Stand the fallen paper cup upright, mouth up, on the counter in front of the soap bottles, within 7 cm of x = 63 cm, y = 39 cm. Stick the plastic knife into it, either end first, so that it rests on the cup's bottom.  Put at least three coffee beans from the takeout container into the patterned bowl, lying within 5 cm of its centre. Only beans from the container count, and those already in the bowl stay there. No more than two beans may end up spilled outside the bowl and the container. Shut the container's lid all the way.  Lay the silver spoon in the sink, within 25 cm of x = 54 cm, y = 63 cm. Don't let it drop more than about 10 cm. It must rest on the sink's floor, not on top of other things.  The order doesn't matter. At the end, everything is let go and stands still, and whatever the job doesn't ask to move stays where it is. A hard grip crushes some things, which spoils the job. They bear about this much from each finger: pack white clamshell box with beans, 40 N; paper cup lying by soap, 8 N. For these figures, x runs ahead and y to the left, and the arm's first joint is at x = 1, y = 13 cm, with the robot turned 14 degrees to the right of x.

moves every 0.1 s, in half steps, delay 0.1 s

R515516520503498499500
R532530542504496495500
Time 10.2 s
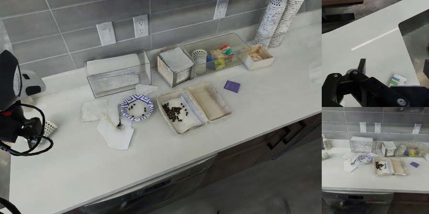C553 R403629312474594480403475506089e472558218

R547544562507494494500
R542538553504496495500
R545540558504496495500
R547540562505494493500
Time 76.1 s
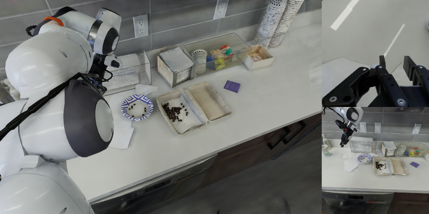C553 R428664376464582456419496559035e455574293

R582506516511472494500
R585510519515470496500
R597512522518466495500
R582510518513472495500
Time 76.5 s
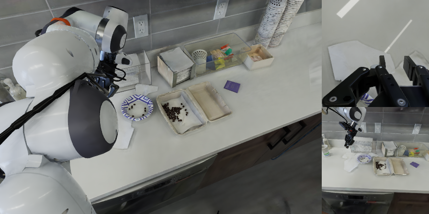C553 R440665378470586458413494548035e457574293

R584510517513472495500
R590512519515470496500
R599516523518466495500
R582514516513472495500
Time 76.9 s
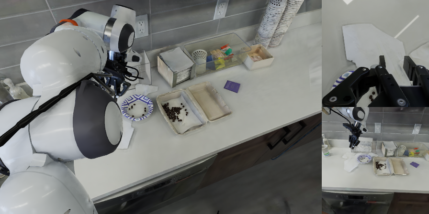C553 R451667381476589462408491537035e459574293

R583514514512472497500
R587516516512470497500
R598518520515466496500
R582514516511472496500
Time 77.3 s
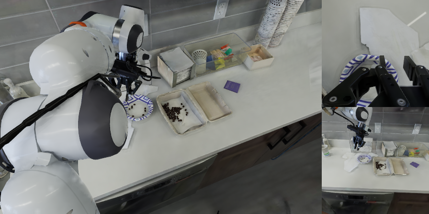C553 R463669385481592466404490525035e461574294

R585516515511472494500
R588516518513470495500
R598520520514468493500
R581516515511474496500
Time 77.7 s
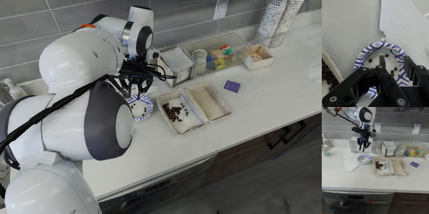C553 R474671388485595471402489513035e463574294

R585516515511472496500
R590518519511470494500
R599520523514466493500
R582518518509472493500
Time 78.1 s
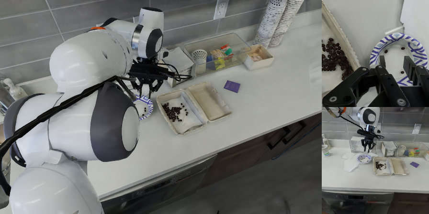C553 R485673391489597477401489502035e466574294

R584520517509472493500
R589522521511470494500
R598524525513466495500
R583522520509472495500
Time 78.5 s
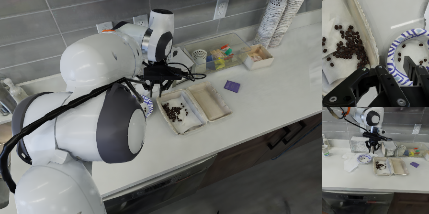C553 R497675394492598484401490490035e469574294

R585524521509472493500
R587526525509470493500
R590528528512466492500
R579526523508472492500
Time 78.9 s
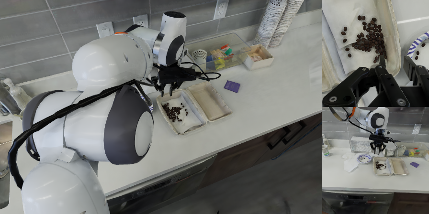C553 R508676397494599490403492479035e472574295

R572526520507474494500
R563524521505476493500
R556522522504476495500
R550520521504478495500
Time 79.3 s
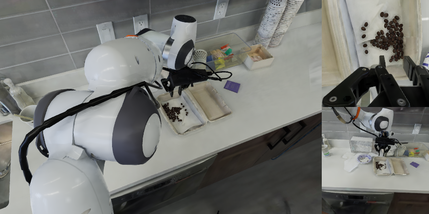C553 R518678399496600495405495469035e475575296

R543518521504482495500
R539516521503484497500
R533516519502484496500
R531516518501486498500
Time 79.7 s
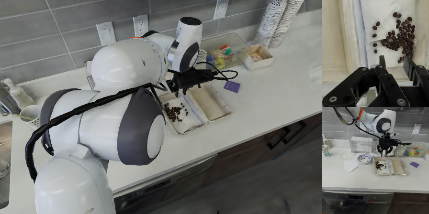C553 R523679400498600498407497464035e477576296

R531516520501486498500
R530516522501486498500
R525516522501488498500
R520514519501490498500
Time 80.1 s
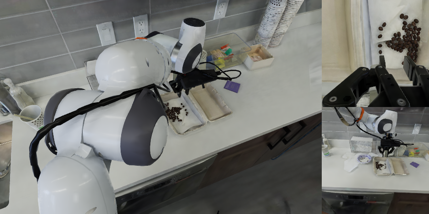C553 R526680400498600500408498461035e478576297

R514514519499492497500
R510512517498492499500
R510512517498492499500
R511512516498492499500
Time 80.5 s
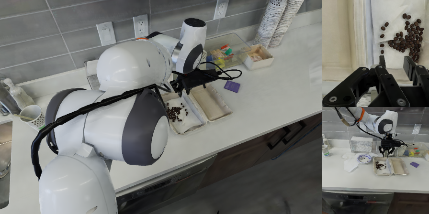C553 R527680401498600500408499460035e478577297

R510512513498494499500
R508510508
R503504503
hold
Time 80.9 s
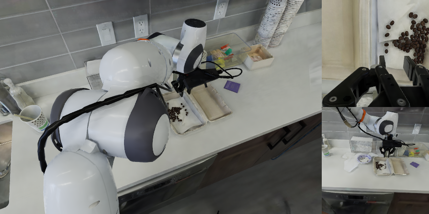C553 R528682403500600500410500457035e479579299

R495496496
R495494496
R495496496
R498496495
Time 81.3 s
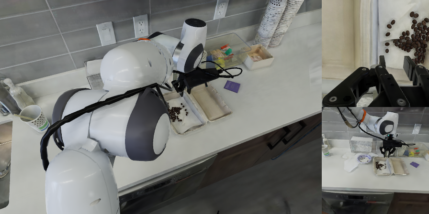C553 R528682403499600499410499457035e479579300

R498498495
R498498495
R498498495
R497498497
R502514481500516500493
R503528467500532500493
R510544452500546500495
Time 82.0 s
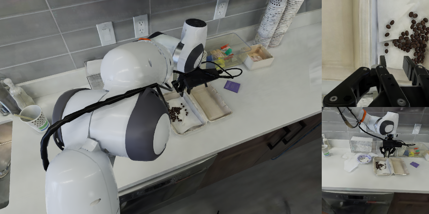C553 R528683403498600499409498460030e479579300

R514550447501554498500
R515552445503558497493
R513550445504558495493
R509548449504554495495
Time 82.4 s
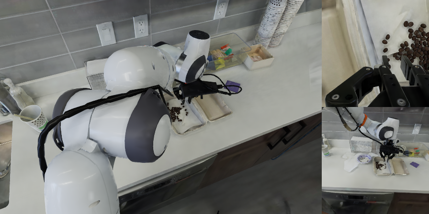C553 R530690396497600498401497483024e479579299

R504544456502550494500
R501530468502536494500
R500528480502524494500
R501524487504514495500
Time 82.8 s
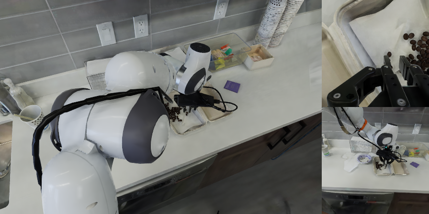C553 R531698390497600498400497504021e478578299

R503524493504508495500
R504518495504506495500
R505520498502504494500
R504520502502504494500
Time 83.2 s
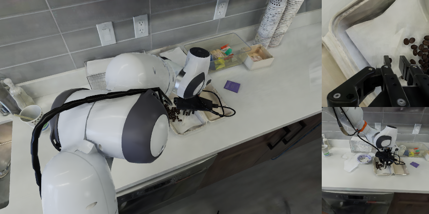C553 R531700388497600499400497507021e478578299

R503524503502504494500
R505528504504504495500
R504532506502504494500
R507528505502502494500
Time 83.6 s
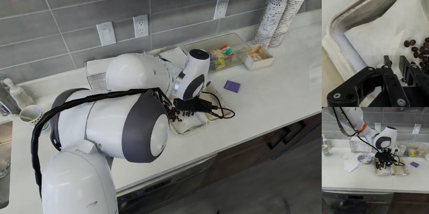C553 R531702388497600499400497508021e478578299

R506522507502502494500
R508516508504502495500
R508512508504502495500
R508510508
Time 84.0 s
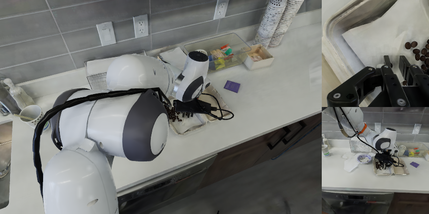C553 R530704388497600499400497508021e478579300

R507510505
R505510504
R504508502
R501504503
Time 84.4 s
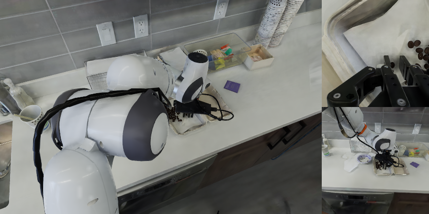C553 R531705388498600500400498508021e478579300

hold
hold
hold
hold
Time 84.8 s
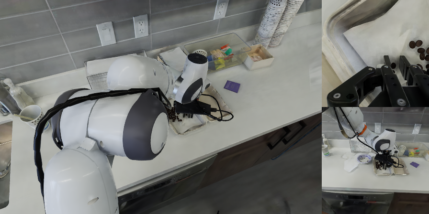C553 R531705388499600500400499509021e478580300

hold
hold
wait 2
R503498499500500500479
R503498499500500500479
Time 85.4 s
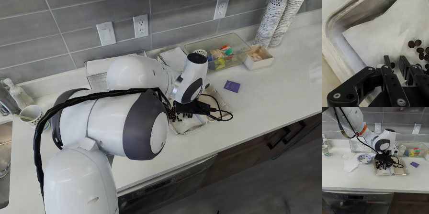C553 R531705389499600500400499509020e478580300

R503498499500500500482
R503498499500500500492
R501498498500500500493
R501498498500500500493
R501498498500500500493
R500498500
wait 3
R498480499
R496460500
R464432502
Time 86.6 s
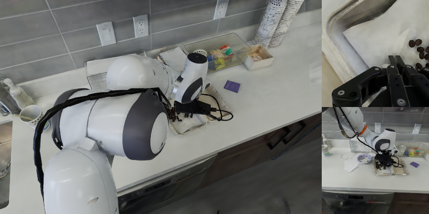C553 R531705389499600501400499509007e478579300

R431412503
R407418499
R396434494
R403454487494498499493
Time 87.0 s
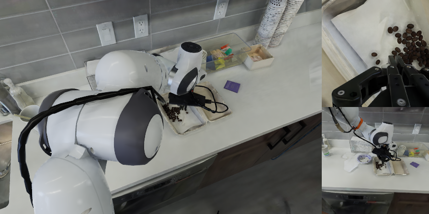C553 R523694393498600503400498509007e475575296

R408478480492500499493
R410492481492500499493
R411500484493500497493
R408502487494498498493
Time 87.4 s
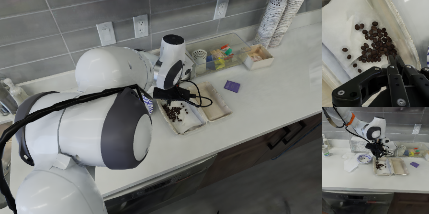C553 R508689394498600502400498510007e471572292

R407502488
R411500490
R410502492
R411502494
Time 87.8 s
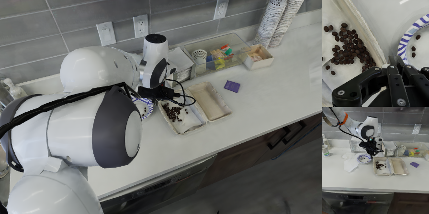C553 R493690395498600501400497509007e467571291

R422504495
R428518495
R432534497
R448550495
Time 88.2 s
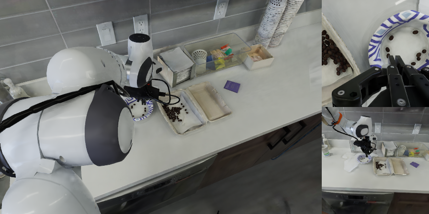C553 R480691396497600501400497509007e463571291

R460564496
R477568499
R485566500
R490552502
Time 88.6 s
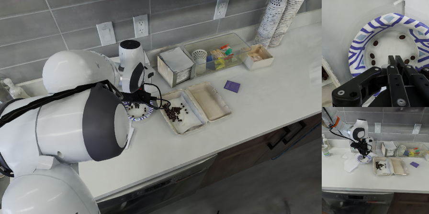C553 R473698395498600501400497509007e461573292

R493540501
R495526502
R497518503
R497512503500500500514
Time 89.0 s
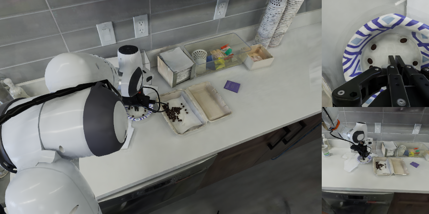C553 R472702395499600500400499509007e460575295

R497512501500500500514
R497512501500500500514
R497512501500500500505
R499512502
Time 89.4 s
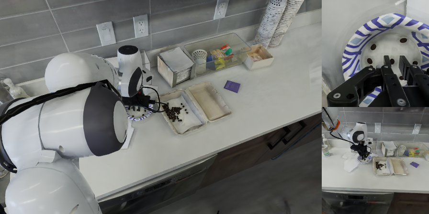C553 R472702395499600500400499509021e460575295

R500510500
R502506501
hold
hold
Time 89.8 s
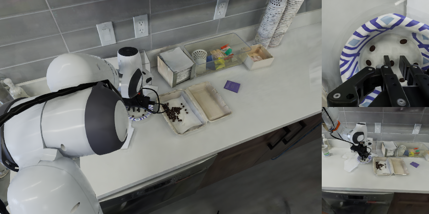C553 R472704395499600500400498509021e460575295

R501496503
R499496502
R519456502
R539416500
R565408495
